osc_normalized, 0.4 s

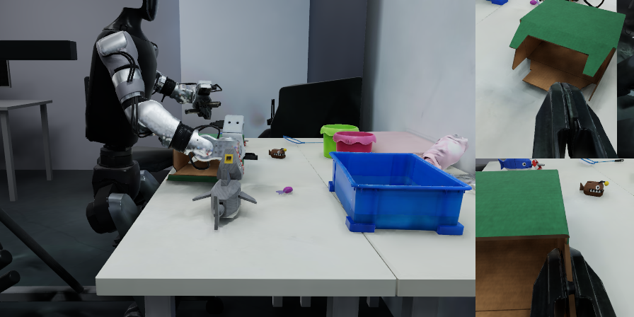R 282 -42 60, 13 97 -22, 99 -13 -1, 2. L 181 206 127, 31 -89 -34, -94 -33 1, 0. Camera 307 -1138 272, -2 98 -20, 100 2 0

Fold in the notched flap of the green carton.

[0.000, -0.005, -0.002, 0.000, 0.000, 0.000, 1.00, 0.000, 0.000, 0.000, 0.000, 0.000, 0.000, 1.00]
